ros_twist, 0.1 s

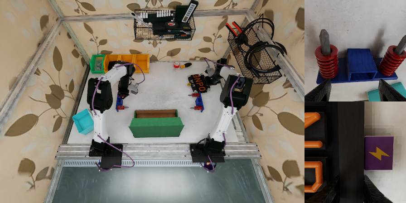R 483 -403 33, 30 7 -95, 17 -99 -2, 24. L 361 233 86, -17 30 -94, -98 -14 13, 55. Camera -114 -4 840, 49 3 -87, 0 -100 -4

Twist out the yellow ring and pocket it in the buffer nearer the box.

right_twist: {linear: {x: 0.005, y: -0.003, z: 0.033}, angular: {x: 0.00, y: -0.04, z: 0.00}}
right_gripper: {position: 0.000}
left_twist: {linear: {x: 0.025, y: -0.084, z: 0.049}, angular: {x: -1.19, y: -0.02, z: 0.13}}
left_gripper: {position: 0.050}
